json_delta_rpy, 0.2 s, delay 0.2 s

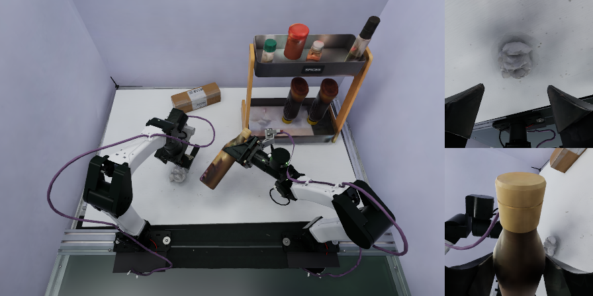R 276 -11 191, 64 77 -5, 23 -26 -94, 58. L 274 193 87, 17 -9 -98, -39 -92 2, 95. Camera -161 19 949, 51 0 -86, 0 -100 0

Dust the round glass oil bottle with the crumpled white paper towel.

{"right": {"position": {"x": 0.3, "y": 0.5, "z": 0.0}, "rotation": {"roll": 0.1, "pitch": 0.1, "yaw": -0.1}, "grip": 0.20}, "left": {"position": {"x": 0.3, "y": -0.1, "z": 0.5}, "rotation": {"roll": -0.2, "pitch": -0.2, "yaw": -0.1}}}
